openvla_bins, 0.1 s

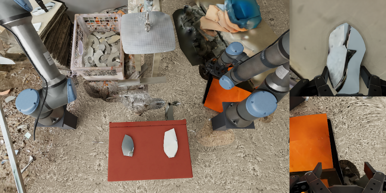R 473 -145 1165, -1 36 93, -87 -46 16, 87. L -701 -621 1173, 8 31 95, -57 -76 29, 67. Camera 656, 1 -36 -93

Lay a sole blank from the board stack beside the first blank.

128 128 128 128 128 128 255 128 127 124 128 128 128 76
